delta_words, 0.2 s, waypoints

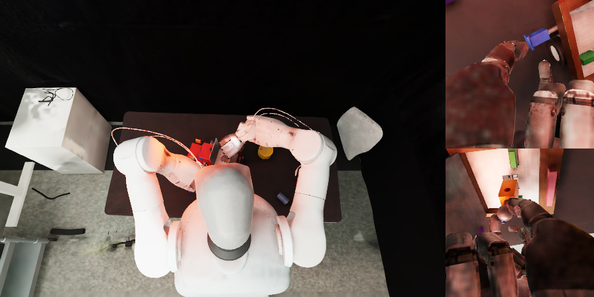R 23 1112 427, -18 98 12, 93 13 34, 17, tips -49 -80 194, -48 -106 196, -28 -77 96, -8 -81 90, 9 -89 81. L -39 1169 330, -15 86 49, 99 10 13, 24, tips -51 76 194, -50 109 194, -29 79 95, -10 81 92, 9 88 82. Camera 1248, 0 92 38, 100 0 0

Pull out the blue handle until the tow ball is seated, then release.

R left 1 down 1 near 1 tipnear 1 cw 1 tipleft 2 close 17t500500500 L left 2 down 23 away 12 tipaway 0 close 5t501502499i500500500
